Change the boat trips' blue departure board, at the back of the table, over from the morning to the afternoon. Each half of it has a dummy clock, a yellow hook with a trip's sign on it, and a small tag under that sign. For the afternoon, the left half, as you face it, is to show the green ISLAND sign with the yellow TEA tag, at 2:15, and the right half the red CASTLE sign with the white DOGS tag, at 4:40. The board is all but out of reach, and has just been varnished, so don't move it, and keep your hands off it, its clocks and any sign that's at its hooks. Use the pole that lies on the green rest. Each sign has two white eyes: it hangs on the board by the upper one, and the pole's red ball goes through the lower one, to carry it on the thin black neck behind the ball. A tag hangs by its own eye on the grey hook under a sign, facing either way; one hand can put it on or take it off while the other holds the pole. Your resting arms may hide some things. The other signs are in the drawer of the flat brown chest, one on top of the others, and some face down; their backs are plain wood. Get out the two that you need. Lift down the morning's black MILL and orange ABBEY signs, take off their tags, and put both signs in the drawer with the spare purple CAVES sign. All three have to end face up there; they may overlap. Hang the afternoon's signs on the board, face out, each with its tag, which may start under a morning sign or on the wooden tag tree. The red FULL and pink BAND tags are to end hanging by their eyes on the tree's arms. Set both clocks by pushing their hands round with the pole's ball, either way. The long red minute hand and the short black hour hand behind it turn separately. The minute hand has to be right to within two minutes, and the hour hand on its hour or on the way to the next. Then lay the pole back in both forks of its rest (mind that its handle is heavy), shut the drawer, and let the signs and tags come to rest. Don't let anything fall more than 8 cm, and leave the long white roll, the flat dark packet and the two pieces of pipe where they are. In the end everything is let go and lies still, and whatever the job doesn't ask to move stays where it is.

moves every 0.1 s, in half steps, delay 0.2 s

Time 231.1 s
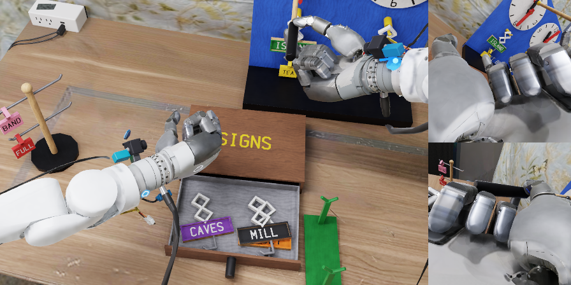C553 R531632410428468562543410504011e601608285 L487676401494500600600500506050e388625299

R520494500e498512498
R520496500e496514499
R518500498
R518504498
R520506498
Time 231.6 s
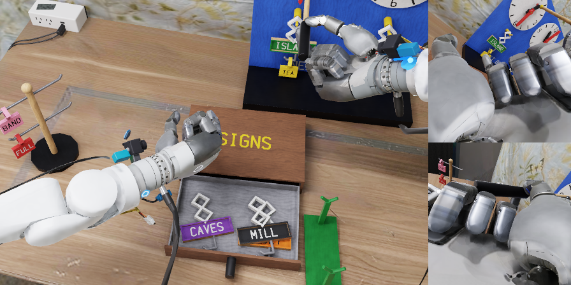C553 R535631410428468562543410503011e602610284 L487676401494500600600500506050e388625299

R520508498
R512506500e494512499
R510508500e494514501
R510506498
R508506498
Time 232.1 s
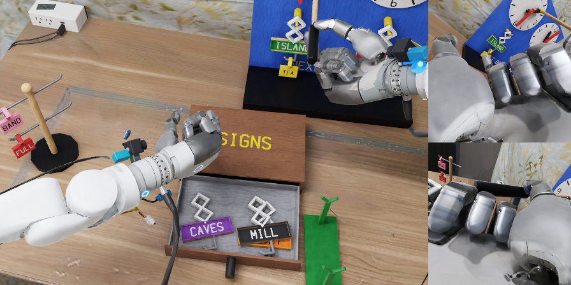C553 R539632410428468562543410503011e602610283 L487676401494500600600500506050e388625299

R510508500
R512510500
R508510498
R504506499e494510501
R502504500e494510501
